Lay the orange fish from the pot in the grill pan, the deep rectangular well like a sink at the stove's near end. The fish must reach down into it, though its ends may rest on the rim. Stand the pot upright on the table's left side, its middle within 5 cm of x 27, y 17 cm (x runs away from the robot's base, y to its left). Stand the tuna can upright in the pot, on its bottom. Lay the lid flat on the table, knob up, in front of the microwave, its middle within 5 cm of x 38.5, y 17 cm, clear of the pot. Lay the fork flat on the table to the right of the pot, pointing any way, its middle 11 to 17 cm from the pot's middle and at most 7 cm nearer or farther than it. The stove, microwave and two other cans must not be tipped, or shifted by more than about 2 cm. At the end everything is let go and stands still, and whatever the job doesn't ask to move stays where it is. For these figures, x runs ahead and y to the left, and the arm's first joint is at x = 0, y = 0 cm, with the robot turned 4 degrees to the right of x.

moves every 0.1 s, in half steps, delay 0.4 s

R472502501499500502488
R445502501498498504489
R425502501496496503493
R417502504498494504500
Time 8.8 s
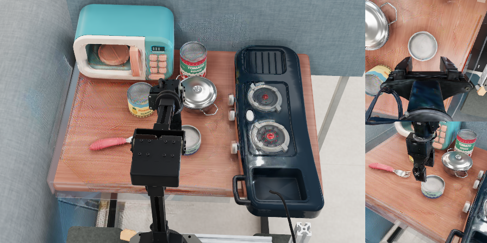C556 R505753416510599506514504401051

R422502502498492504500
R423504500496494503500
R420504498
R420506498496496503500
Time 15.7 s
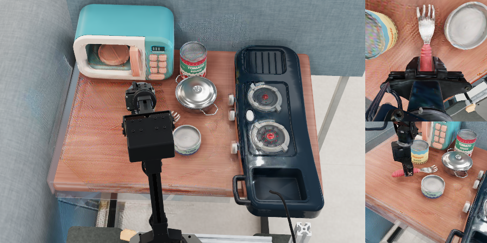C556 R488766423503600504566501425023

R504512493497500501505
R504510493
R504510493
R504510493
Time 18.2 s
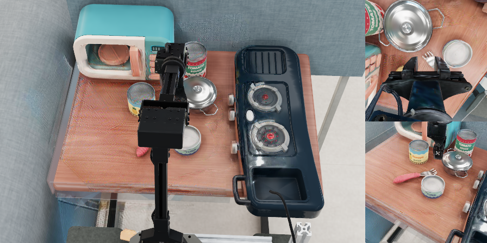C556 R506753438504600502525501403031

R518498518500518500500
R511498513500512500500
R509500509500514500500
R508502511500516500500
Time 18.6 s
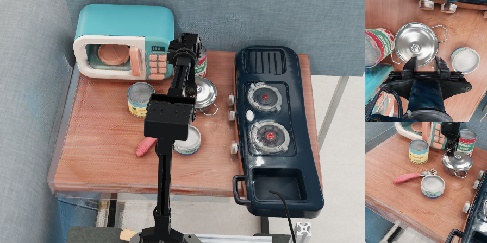C556 R512753443504600501509501400031

R510504512500516500500
R510504512500518500500
R508504511498518499500
R505500507500512500500
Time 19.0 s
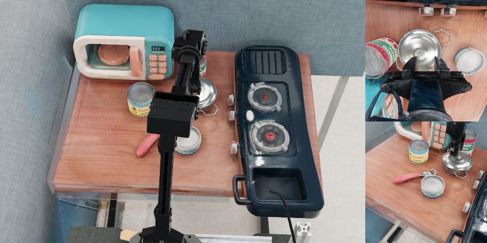C556 R514753445504600501500501400031

R503498504
R502496501
R501496503
R501496503
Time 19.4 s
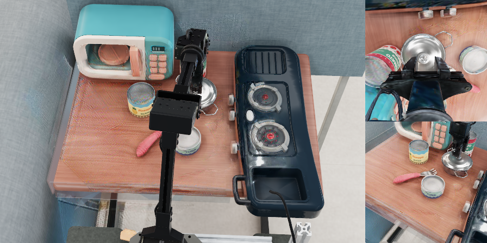C556 R515755447504600500490501400031

R502496501
R501496503
R499496502
hold
hold
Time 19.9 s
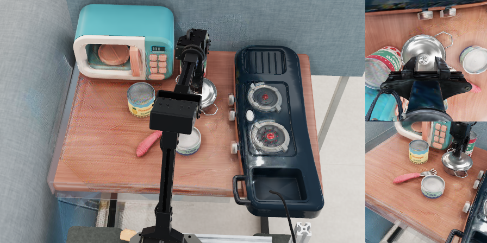C556 R516755447504600500489501401031

hold
R495512502
R491524504
R493532501
R496536495
R497524494
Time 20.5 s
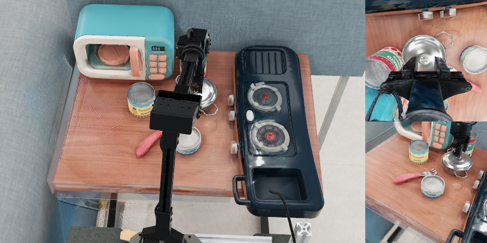C556 R516755447504600500488501401031

R497514496
R496508498498498499470
R496508498498498499470
R499506497500500500483
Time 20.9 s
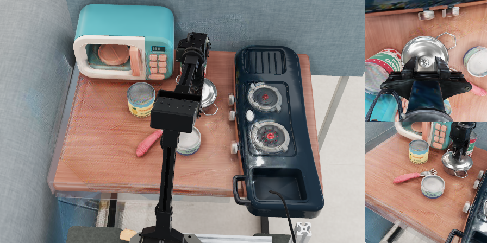C556 R516759447504600501487501401031

R499506497500500500484
R496506498498498499484
R500482500
R501456503
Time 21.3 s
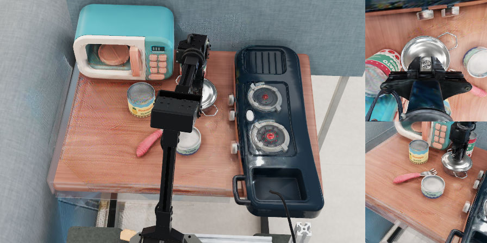C556 R516759447504600500487501401017

R503442504
R503438506
R502452505
R503472504
R504484502
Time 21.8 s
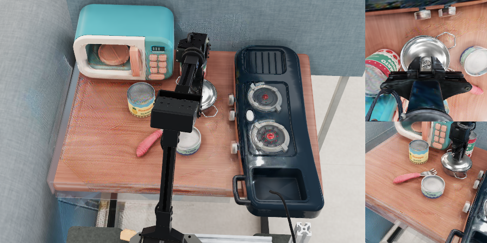C556 R516757446504600497487497401017

R502486501
R502484501
R502486501
R503488504
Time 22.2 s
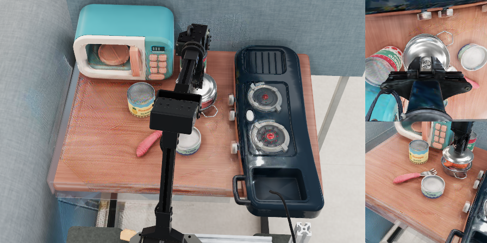C556 R516752447504600498487499401017

R503492504
R502496501
hold
hold
hold
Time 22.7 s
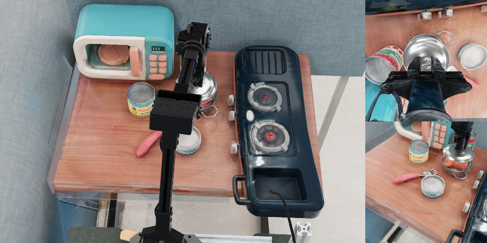C556 R516751447504600499487500401017

hold
R478496495499496502490
R455492490499494502490
R436486484500492500490
R419488482500490500490
R432490487500490500490
R434494488500492500490
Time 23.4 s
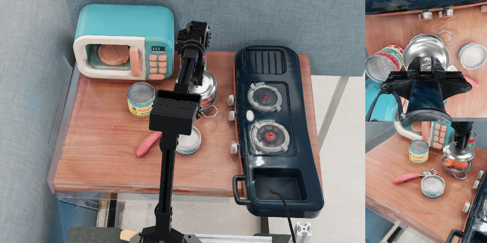C556 R515750447504600500488501401017

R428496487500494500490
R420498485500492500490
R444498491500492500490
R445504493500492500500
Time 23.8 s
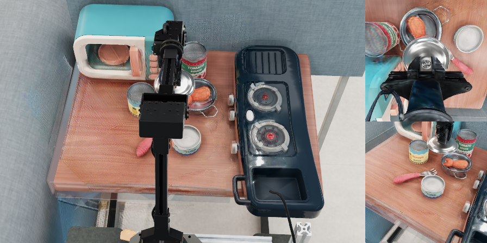C556 R502747444504600500493500400017

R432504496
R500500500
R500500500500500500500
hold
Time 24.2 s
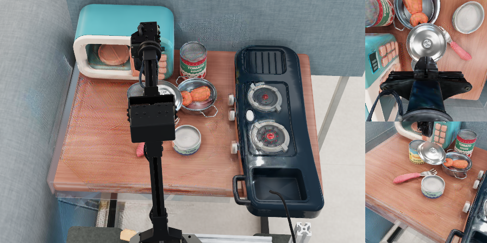C556 R490746443503600500498500400000

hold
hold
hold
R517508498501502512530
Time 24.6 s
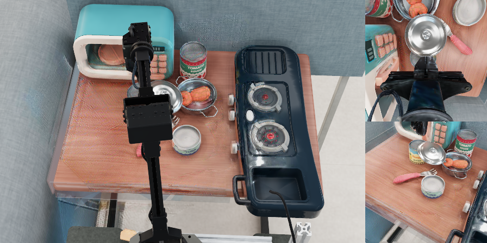C556 R486746442503600500498500400000

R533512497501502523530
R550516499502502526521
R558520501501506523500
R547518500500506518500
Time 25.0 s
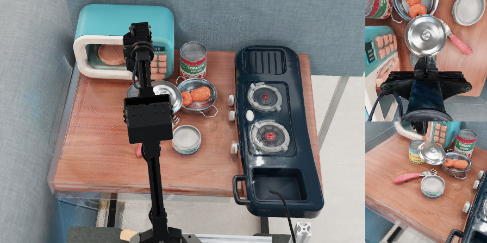C556 R486746442502600500497500400004

R535520498499504515500
R525522500501502516500
R522524498500502513500
R520524497498502512500
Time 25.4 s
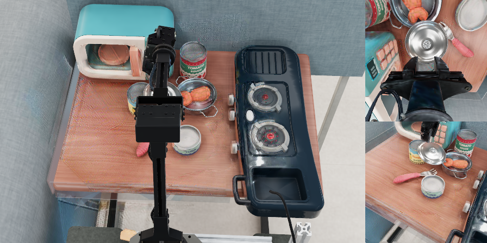C556 R493748442485599502496502400029

R513524498498500508500
R510526498
R504526497
R501524498498500504500
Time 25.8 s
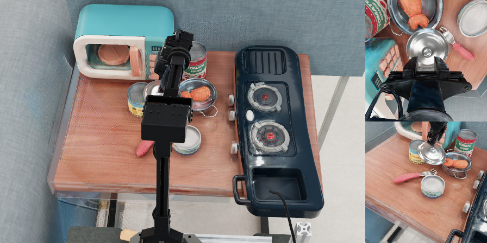C556 R497750442475597504495503400029

R501516498
R504512497
R504510497
R502510496
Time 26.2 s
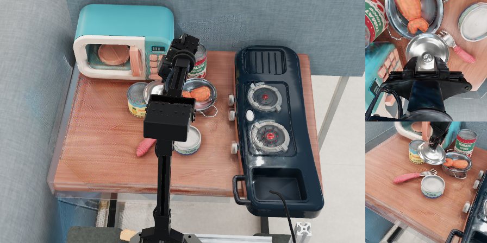C556 R498753443473596504494503400029

R503510499
R501508498
R501504498
hold
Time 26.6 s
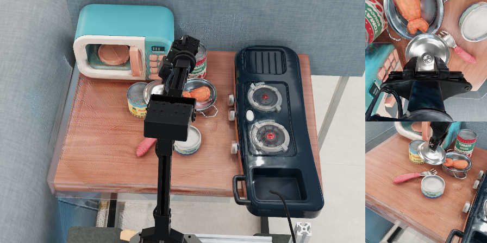C556 R498754442472596504494502400029

hold
R490516502
R480532503
R484526501
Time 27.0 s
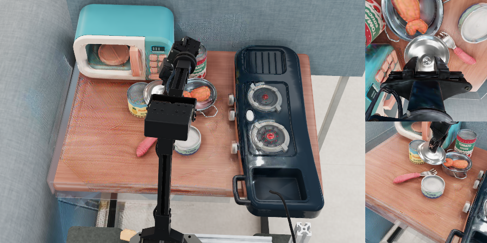C556 R498755442472596503495502400029

R490514497
R489508499497498501471
R489508499497498501471
R492508498498498499484
R492508498498498499484
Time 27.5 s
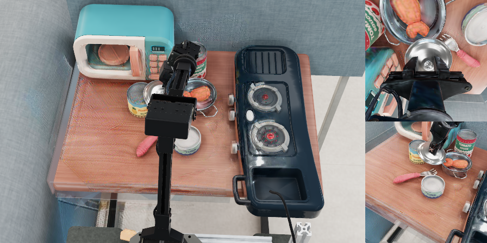C556 R498758443472596505493503400029

R492506498498498499484
R499490497497498496490
R505474498497498492490
R504462500497498476490
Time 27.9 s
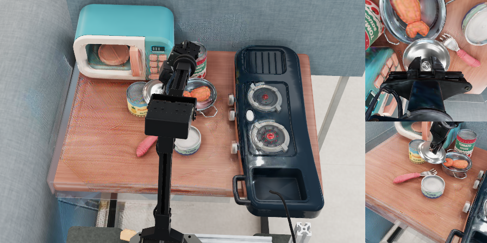C556 R498758443472596505493503400017

R504452500497498462490
R496448500500496462490
R490444502502496462490
R493454505505498478490
R492466507508500493490
R503476504505502498490
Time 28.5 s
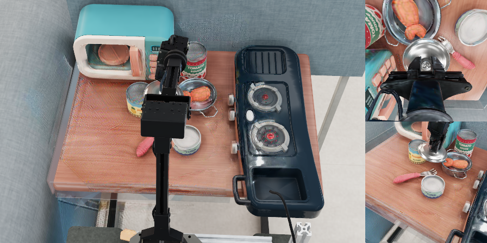C556 R498755442490599498494498400017

R507476504505504498490
R509478505505504498490
R509476505505504498490
R507482504
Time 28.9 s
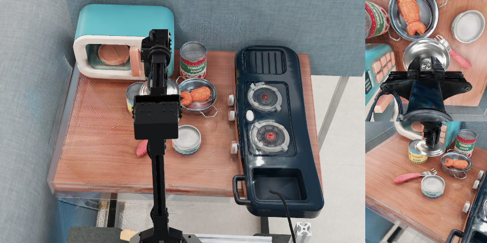C556 R496751442502600497497497400017

R506490501
R504494500
hold
hold
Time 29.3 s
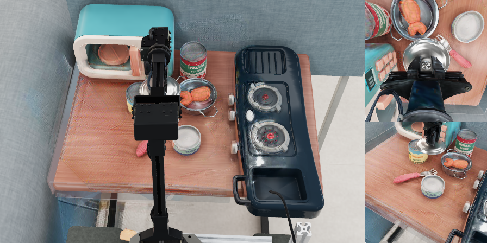C556 R496749442503600499497499400017

hold
hold
R476498499500496500490
R452494497500492500490
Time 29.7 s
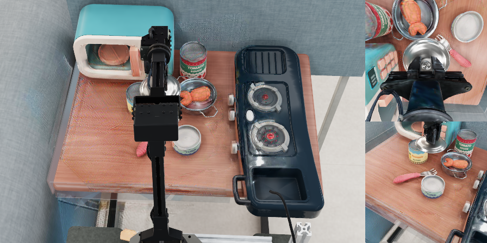C556 R496748442503600500496500400017

R433494499500490500490
R414496500500488500490
R412498499500488500490
R414506500500488500490
R414512500498488499490
R414518500496488500490
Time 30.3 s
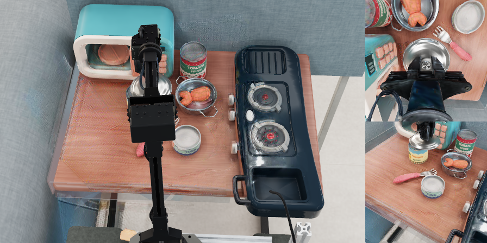C556 R489747442503600500497500400017

R444516500497490501490
R447528502496490498490
R438536506498492499490
R445538505496492500490
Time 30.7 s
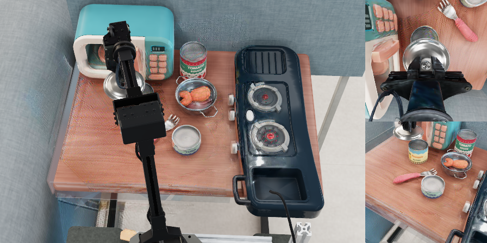C556 R474745443503600502502502400017

R458556498496488500490
R470564500498490499490
R481558497496492498490
R488552493495492497490
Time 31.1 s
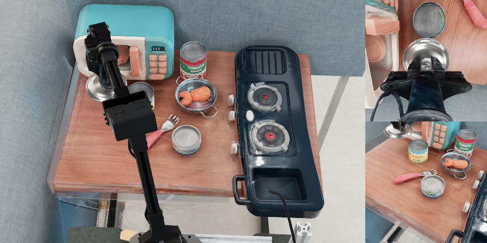C556 R464748445503600502507502400017

R494550495496494498490
R496546495496494500490
R497540494496494500490
R497530494498494499490
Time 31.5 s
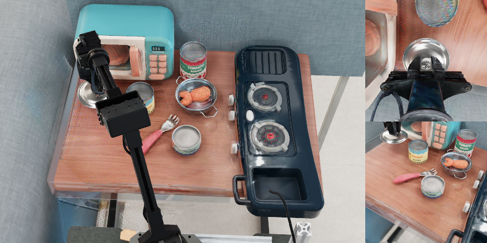C556 R459756446503600502510502401017

R497526494
R497528494
R497530494
R497532492494496499490
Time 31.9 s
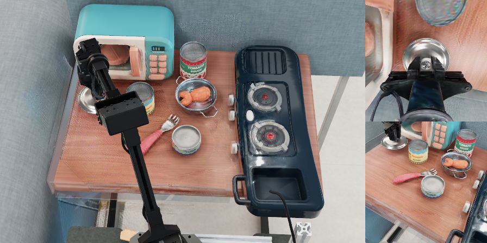C556 R459762446503600502511502401017

R497530492
R497524494498496499515
R497518494498496499515
R497514492496496498512
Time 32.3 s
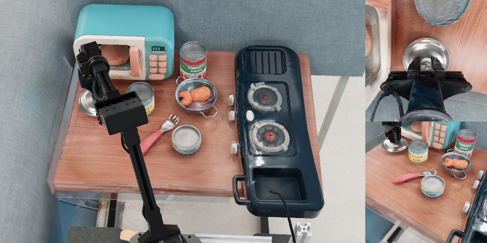C556 R459764446503600502511502401017

R497514492
R497514492
R497514492
R498512495
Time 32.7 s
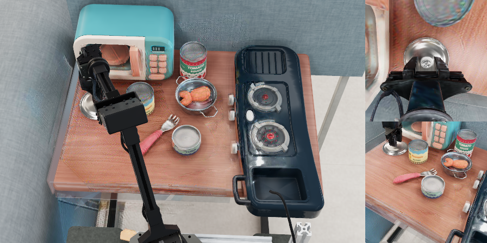C556 R459766447503600502512502401029

R499508497
R499504497
hold
hold
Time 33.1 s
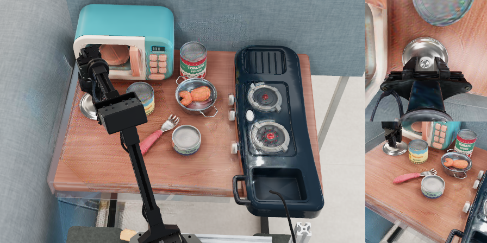C556 R458767446503600501512501401030

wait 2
R504476505
R510452507
R525434504504496502514
R536422501509492505514
R555428499512494504508
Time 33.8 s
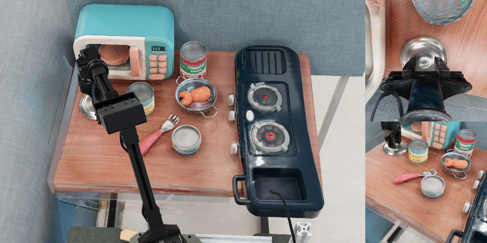C556 R458767446504600501513500401030

R570446496508496502500
R564460500505500503500
R566472503505500503500
R576480502505498503500
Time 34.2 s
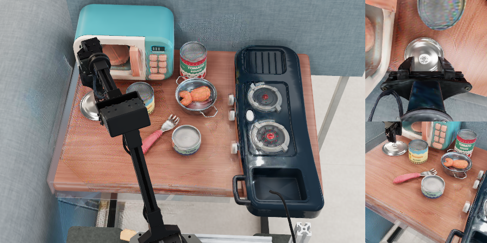C556 R461758445503600503521502402043

R580482502505498503500
R583486505505500503500
R583492505505500503500
R584496504505500503500
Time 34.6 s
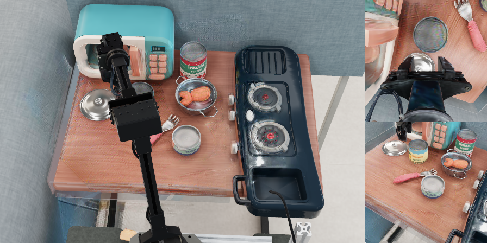C556 R473753444503600504527503404043

R558494501505504503500
R558496506505504503500
R566500512504498505500
R574502514504498505500
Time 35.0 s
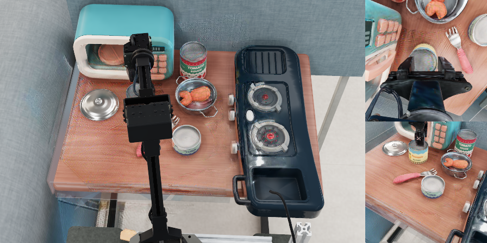C556 R488752445503600507533505406043

R581506513505502503500
R569510514505502503500
R557508512505502503500
R545506513505502503500
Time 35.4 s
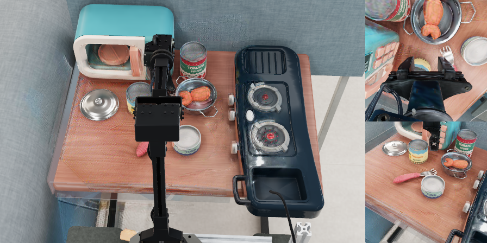C556 R499753446501600508537507408043

R531504510
R523504508
R518506509
R518508509
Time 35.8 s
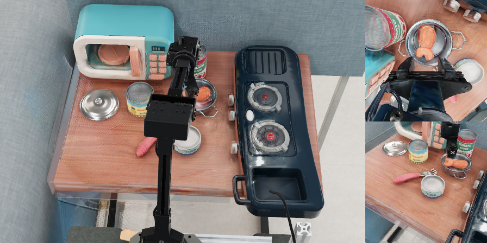C556 R511755447500599510540509409043

R518506509
R516506508
R516506508
R514504507
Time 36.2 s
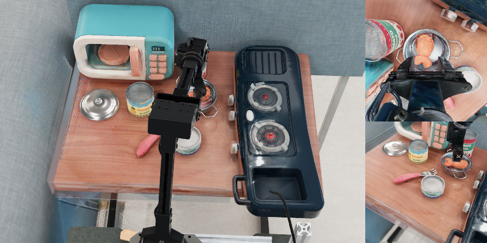C556 R515757448500599511540510409043

R510500507
R507496508
R505496507
R504496505
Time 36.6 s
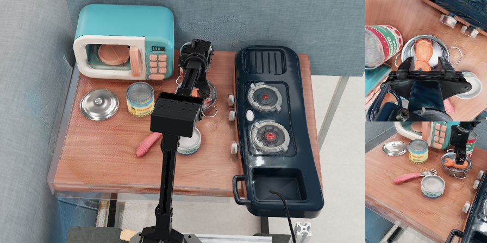C556 R517759448500599510540510409043

R504494505
R504496505
R504496505
R501496503
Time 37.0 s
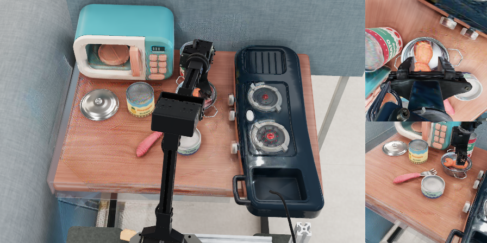C556 R517760449500599511540510409043

hold
hold
hold
R495530502
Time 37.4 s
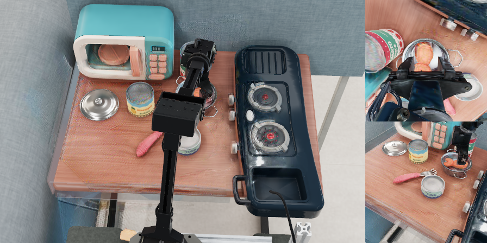C556 R518759449499599512539511408043

R494560503
R489562499
R490548493495498502500
R493532496
R493518496497500501460
R494510495497500501460
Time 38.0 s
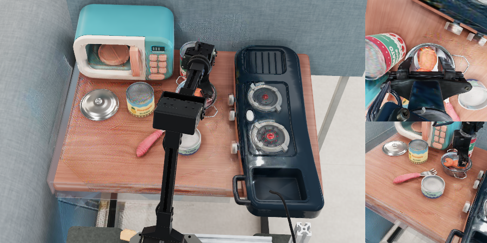C556 R518764451500599515538514408043

R496506495497498501462
R496506495497500501463
R493506496497498501464
R498478495
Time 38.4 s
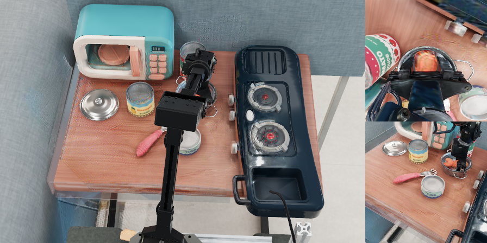C556 R518769451500599514538513408038

R504450493
R505434494
R509420496
R506442501505500498490
R504470505
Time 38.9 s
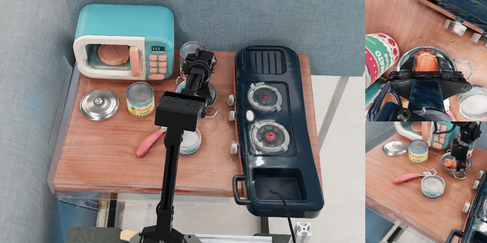C556 R518768449499599510538510408037

R505488503
R506490501
R504490500
R506490501
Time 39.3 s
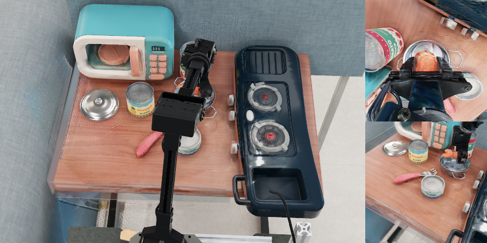C556 R517759449498599511539511409037

R504492502
R502494501
hold
hold
hold
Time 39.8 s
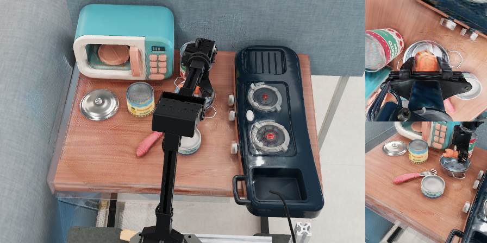C556 R518758449498599511539511408037

hold
R512486481498508499490
R523472465498514499490
R537474447498516499490
R546488438496516498490
R547494441496516498490
